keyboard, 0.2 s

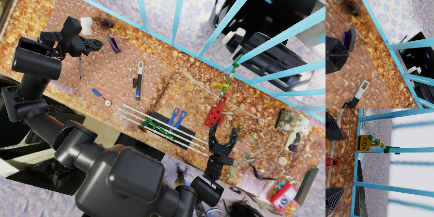R 326 808 -97, 36 29 89, 93 -4 -37, 85. L -302 777 293, 48 82 31, 51 3 -86, 0. Camera 996, 0 100 -2, 100 0 0

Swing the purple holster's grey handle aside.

R> a3 f5 w11 i1 e1 x1 L> d4 f3 w7 k1 j1
